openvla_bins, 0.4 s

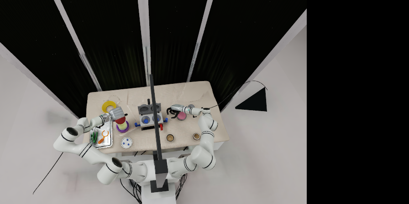R 141 117 1406, -64 74 21, -64 -67 38, 36, tips -17 87 123, -34 117 149, -43 76 115, -55 77 96, -72 81 90. L -256 120 1268, 2 48 87, 88 -42 21, 82, tips 14 72 137, 29 139 154, 28 82 89, 43 83 79, 60 85 70. Camera 1340, -2 -51 -86

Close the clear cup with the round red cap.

128 128 128 128 128 128 96 128 128 128 128 128 128 128 128 128 128 128 128 128 128 128 124 124 137 128 128 128 156 128 128 128 128 128 128 128 128 128 128 128 128 128 128 128
